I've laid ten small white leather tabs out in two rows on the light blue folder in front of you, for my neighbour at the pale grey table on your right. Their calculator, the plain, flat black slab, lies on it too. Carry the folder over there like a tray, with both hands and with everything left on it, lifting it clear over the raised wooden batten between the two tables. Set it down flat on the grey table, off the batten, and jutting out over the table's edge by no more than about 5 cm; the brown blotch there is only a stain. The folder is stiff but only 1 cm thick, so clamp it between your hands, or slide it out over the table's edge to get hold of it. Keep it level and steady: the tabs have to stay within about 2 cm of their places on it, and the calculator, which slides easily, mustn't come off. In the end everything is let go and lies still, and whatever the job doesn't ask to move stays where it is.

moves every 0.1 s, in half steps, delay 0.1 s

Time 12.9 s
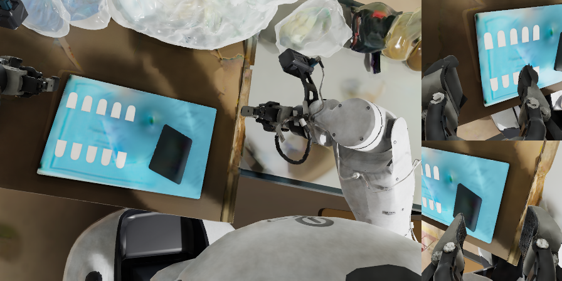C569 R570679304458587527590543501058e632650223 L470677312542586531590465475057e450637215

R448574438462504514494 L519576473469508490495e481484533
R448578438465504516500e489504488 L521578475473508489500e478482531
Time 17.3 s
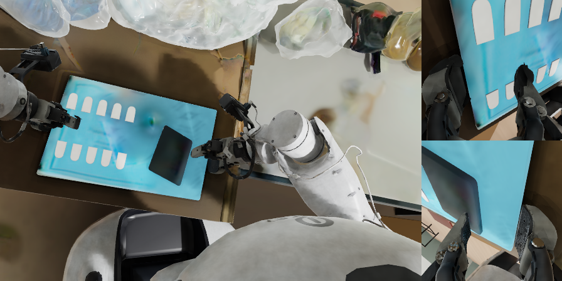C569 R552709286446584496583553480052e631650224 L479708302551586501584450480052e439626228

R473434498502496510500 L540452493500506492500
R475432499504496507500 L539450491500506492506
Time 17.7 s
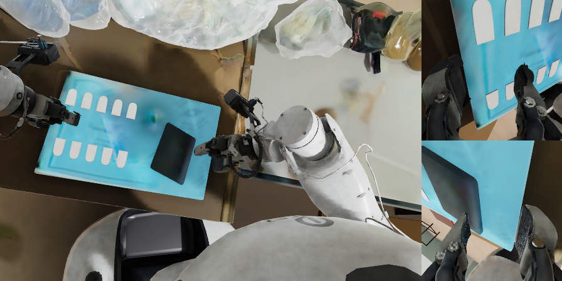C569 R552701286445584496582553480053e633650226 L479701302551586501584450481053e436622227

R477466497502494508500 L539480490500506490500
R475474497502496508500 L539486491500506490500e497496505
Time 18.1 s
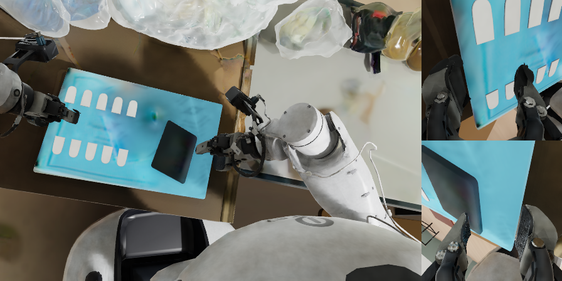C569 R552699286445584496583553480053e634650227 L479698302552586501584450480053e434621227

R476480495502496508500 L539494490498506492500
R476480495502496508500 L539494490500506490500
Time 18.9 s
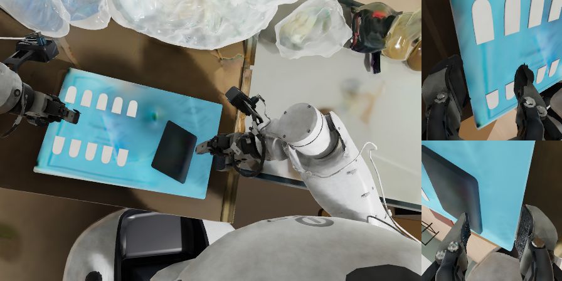C569 R552699286445584496583553480053e634650227 L479698302551586501584450480053e434620227

R503478497502496508500 L572490491499506488500
R526480498502496508500 L596490491499508486500
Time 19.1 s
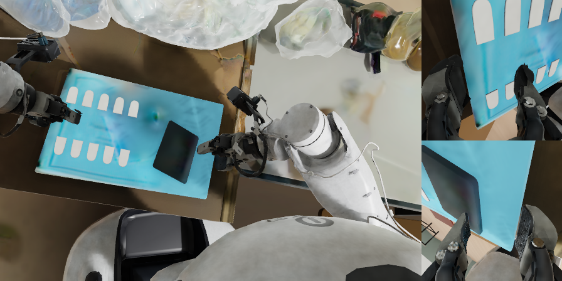C569 R553699286445584496583553481053e635649226 L481698302552586501584450481053e434621228

R543482499502496508500 L612490490499508484500e518516517
R568484502502496508500e561472489 L637488491498508482500e527524521
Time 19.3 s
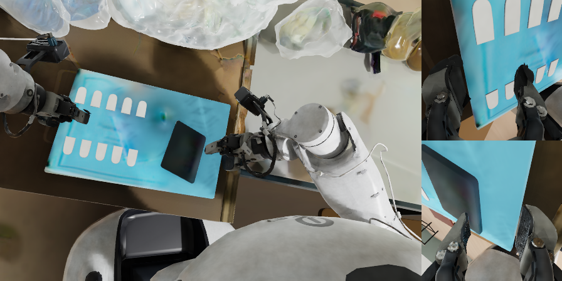C569 R559698287445584495583553481053e639648225 L486698303553585501584448481053e436622229

R580484503500496508500e571464489 L651486490498508482500
R598486507501498506500 L668482490498508480500
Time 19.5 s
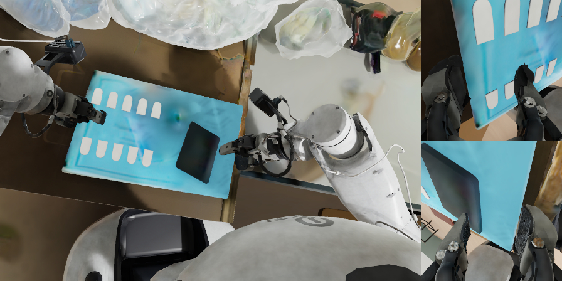C569 R565698287444583495582554481053e643646224 L492698303554584500583447482053e437623230

R602486507502498508500 L673480487498508480500
R605488504501498506500 L677478486500508480500
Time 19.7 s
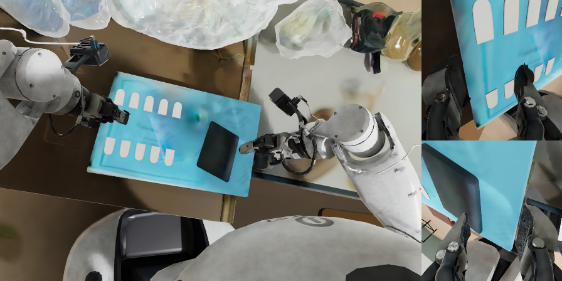C569 R580698288444583495582554482053e652641222 L507698304557582500581444483053e442627233

R605490504499498506500e563446488 L679476486500510480500
R606490506500498508500e565440496 L677476486497510478500
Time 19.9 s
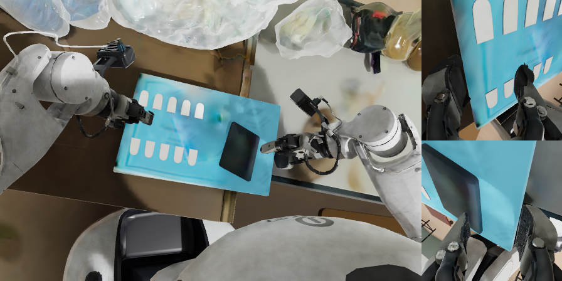C569 R593698289445583495582554482053e658636220 L520698304559581500580442483053e447631235

R606490508501498506500 L677474484497508478500
R604490508501498506500 L674476483498508480500
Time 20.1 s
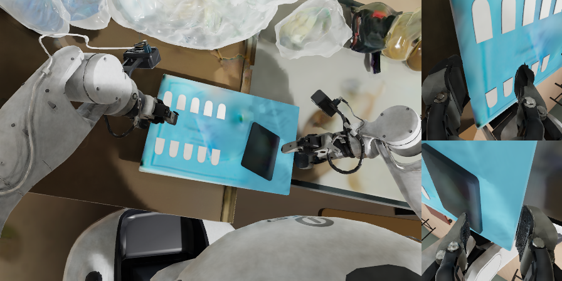C569 R603698290444583495582554482053e663631220 L530697305561579500578439483053e452633238

R602490508502498508500 L674474483498508480500
R603490510502500508500e537450510 L672472483498508480500
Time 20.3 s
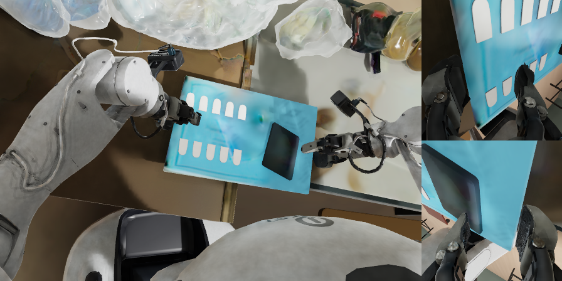C569 R616699290445583495583553483053e667626219 L543697305564577500576437484053e459636241

R603490510502500508500e537446519 L672470483498508480500e605524522
R605492512502500508500 L674468481498508480500e611518519
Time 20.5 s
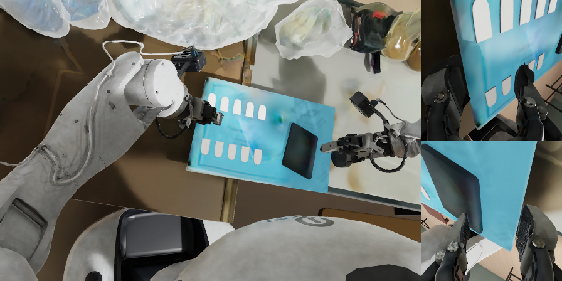C569 R632698292445583495583554483054e671620221 L559697306567574500573434484053e469639244

R603494512502500508500 L670466483497508478500
R594494520504500507500 L661470487498508480500
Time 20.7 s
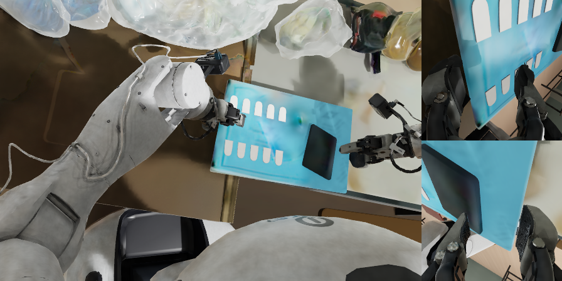C569 R645699292445583494583553483054e673617223 L572697307570572499571431485053e479640246

R587496524504500507500e504488546 L654472485498506482500
R569506524506500509500e499494551 L636482485501506484500
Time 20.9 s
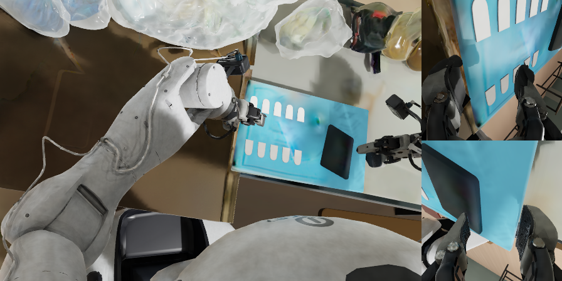C569 R655699292445583494583553483054e674616225 L581696307572570498569429485053e486640248

R555514525506502507500 L623486483501508484500
R526522525504502509500 L599494483499506486500
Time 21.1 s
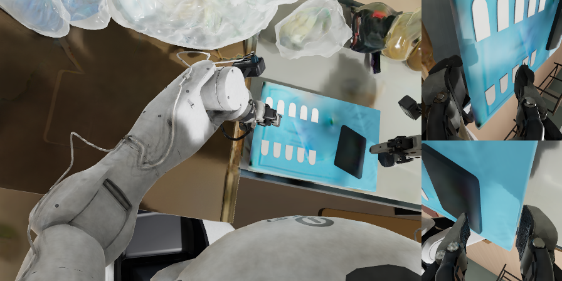C569 R667701293445584495583553483054e674615231 L593698308574567499567427485053e495638251

R506526525506500509500 L579498485499506488500
R485522526506500509500e485510536 L560496485499506488500
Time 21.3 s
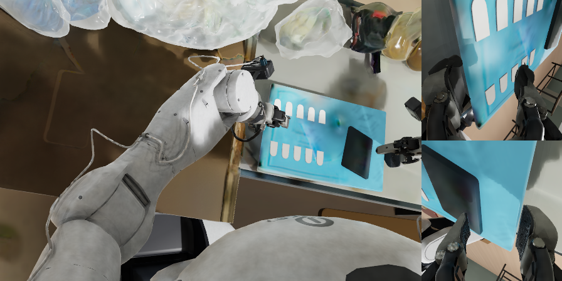C569 R672703294445584495583553482054e672617234 L598699308575566499566426485053e500637252

R476518524506500509500e492502528 L550488483500506490500
R472514520506498509500 L547482482499506488500
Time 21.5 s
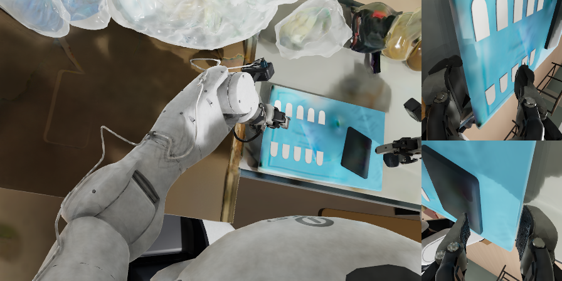C569 R674706294445584495583553482054e671618238 L600703309575566498565426485053e503635253

R472512520506498507500 L546478484501506487500
R469514519504498507500 L538482486500504490500
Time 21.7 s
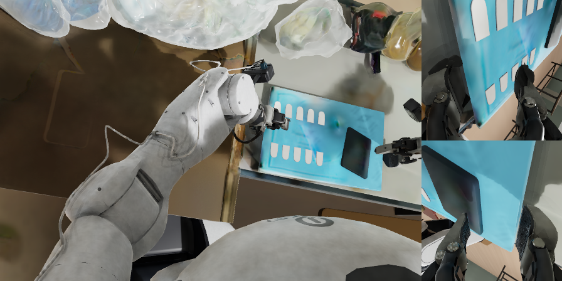C569 R675707294445583496583553482054e671617240 L601704308575566498565426485053e505635253

R471514517504498507500 L536482488500504492500
R478510513503498505500e497496515 L528486490500504492500
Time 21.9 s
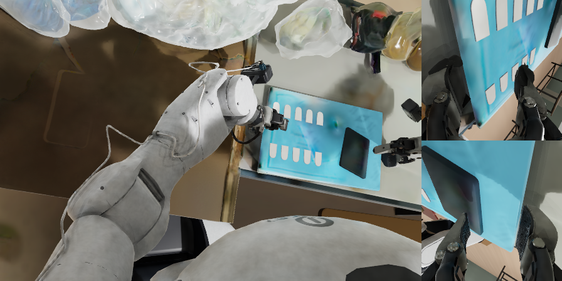C569 R675709295445583495583553482054e670618241 L601706308575566498565426486053e505635254

R484508510e501492512 L521490493501502494500
R486502509 L525484491501502494500
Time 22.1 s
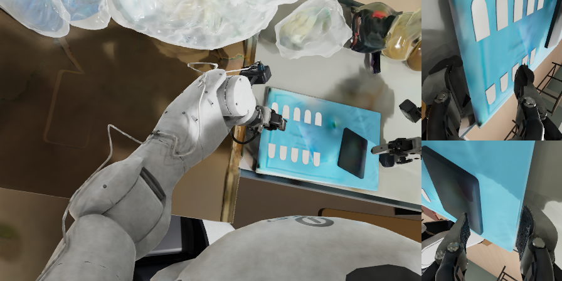C569 R675710295445583496582554483053e670618242 L600707309575566498566426486052e506634254

R486500509 L527480490501504494500
R484498510 L525480491501504494500e501496506
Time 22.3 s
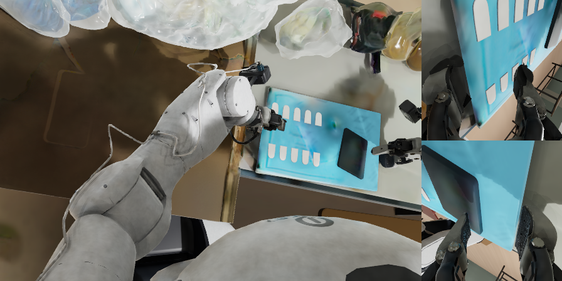C569 R675710295445583495583554483052e670617243 L600708309575566498566426486051e506634254

R482498512 L525480491501504494500
R480500512 L523482493503504493500
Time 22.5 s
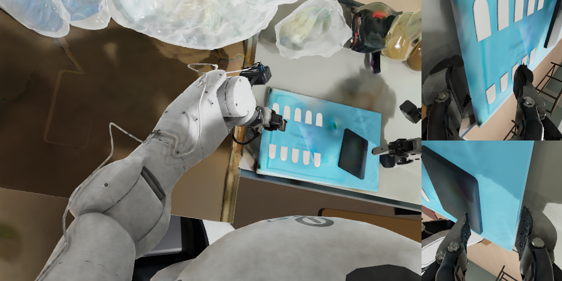C569 R675710294445583495583554483052e670617243 L601707308575566498565426486051e506634254

R480500512 L521482493501502494500
R478500513 L521482493501502494500
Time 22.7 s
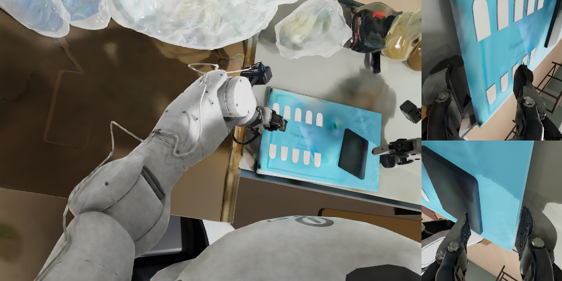C569 R675710294445583495583554483052e670617243 L601707308575566498565426485051e506634255

R478500513 L521482493501502494500
R487500507502500502500 L509490496501502496500
R497502503500500500500 L498496500500500498500
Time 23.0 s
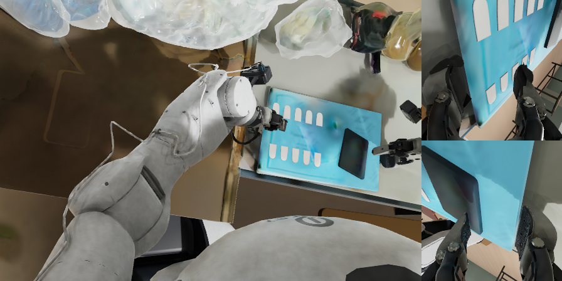C569 R675710295445583496583553482052e670617243 L601707308575566498565426485051e505634255

R506498499 L492498502
R512498497 L486502501500500502500
